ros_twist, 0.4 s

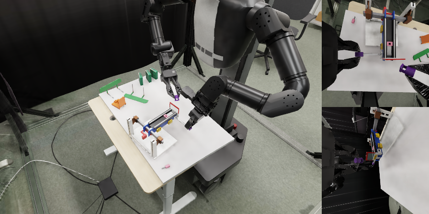R 232 -30 199, 27 89 -35, -96 29 -1, 21. L 256 126 104, 7 -28 -96, -99 -15 -3, 20. Camera 788 645 964, -40 -59 -70, -83 56 0

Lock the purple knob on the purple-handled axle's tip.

right_twist: {linear: {x: 0.000, y: 0.000, z: 0.000}, angular: {x: 0.00, y: 0.00, z: 0.00}}
right_gripper: {position: 0.000}
left_twist: {linear: {x: 0.002, y: -0.011, z: 0.001}, angular: {x: 0.00, y: 0.00, z: 0.00}}
left_gripper: {position: 0.000}
